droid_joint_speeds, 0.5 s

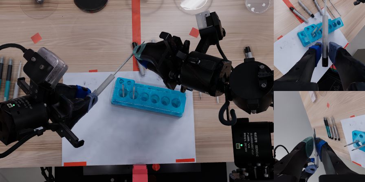R joints 1 4 -3 98 71 -27 -65, 291 0 184, 40 79 -46, -32 -35 -88, 2. L joints 14 -33 0 117 -62 -22 67, 219 80 185, 30 -70 -65, -63 -65 42, 9. Camera 157 8 698, 13 -1 -99, -3 -100 0

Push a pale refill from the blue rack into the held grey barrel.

[-0.14, -0.04, -0.10, 0.13, -0.01, -0.05, 0.09, 0.79, 0.00, 0.00, 0.00, 0.00, 0.00, 0.00, 0.00, 1.00]
